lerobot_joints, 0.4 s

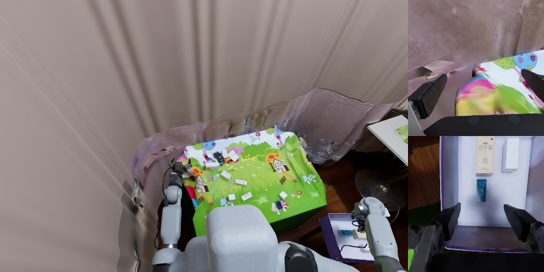R joints -123 22 80 78 149 -17 67, 186 -786 70, -4 -26 -96, -100 9 2, 66. L joints 56 -81 -27 -96 -9 23 6, 664 204 158, 95 -14 -26, -14 -99 1, 100. Camera -63 73 1290, 62 -2 -78, -6 -100 -3
{"right_j1.pos": -123.3, "right_j2.pos": 22.0, "right_j3.pos": 80.2, "right_j4.pos": 78.2, "right_j5.pos": 149.1, "right_j6.pos": -16.7, "right_j7.pos": 67.5, "right_grip.pos": 65, "left_j1.pos": 56.1, "left_j2.pos": -80.7, "left_j3.pos": -26.9, "left_j4.pos": -95.5, "left_j5.pos": -9.1, "left_j6.pos": 22.9, "left_j7.pos": 5.8, "left_grip.pos": 100}

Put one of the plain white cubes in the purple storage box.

{"right_j1.pos": -122.9, "right_j2.pos": 23.5, "right_j3.pos": 82.1, "right_j4.pos": 98.8, "right_j5.pos": 145.8, "right_j6.pos": -11.6, "right_j7.pos": 74.4, "right_grip.pos": 70, "left_j1.pos": 56.1, "left_j2.pos": -80.7, "left_j3.pos": -26.9, "left_j4.pos": -95.5, "left_j5.pos": -9.1, "left_j6.pos": 22.9, "left_j7.pos": 5.8, "left_grip.pos": 100}
